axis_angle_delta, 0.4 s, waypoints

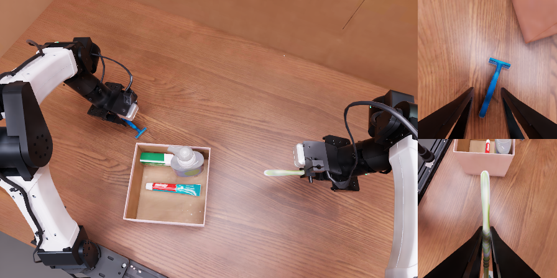R 352 -142 178, -20 45 -87, 91 41 0, 12. L 359 340 33, 1 -42 -91, -100 0 -1, 44. Camera 152 -3 760, 31 13 -94, 39 -92 0

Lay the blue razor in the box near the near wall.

right position: 0.0 0.0 0.0; rotation: -0.26 -0.96 0.00 0.1; gripper: 0.0
left position: -0.8 -0.3 -1.7; rotation: -0.17 0.94 0.30 1.7; gripper: 4.3
